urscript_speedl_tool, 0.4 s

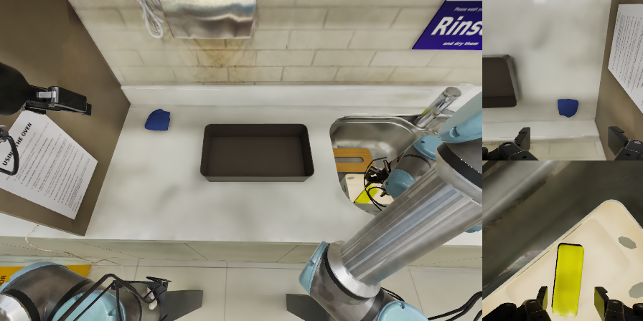R 513 839 331, 0 100 0, -75 0 66, 57. L -350 342 307, 2 88 47, -100 0 4, 87. Camera 932, -1 88 48, 100 1 0

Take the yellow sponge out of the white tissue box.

speedl(in_tool([0.000, 0.000, 0.048, 0.00, 0.00, 0.00]), a=5) # right
rq_move(87) # right
speedl(in_tool([0.000, 0.000, 0.000, 0.00, 0.00, 0.00]), a=5) # left
rq_move(0) # left
